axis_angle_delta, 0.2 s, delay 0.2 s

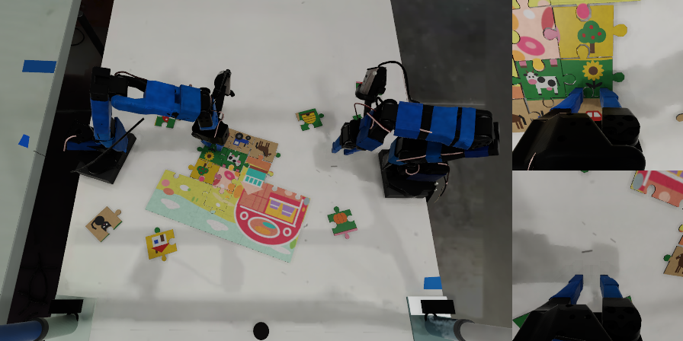R 28 -175 58, 5 20 -98, -3 98 20, 18. L 39 98 16, 0 -1 -100, 31 95 -1, 17. Camera -262 -18 636, 37 2 -93, 8 -100 1

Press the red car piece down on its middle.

right position: 0.0 0.0 0.0; rotation: 0.19 0.20 -0.96 0.1; gripper: 1.7
left position: 2.2 -0.3 1.0; rotation: 0.96 0.23 0.16 7.8; gripper: 1.7
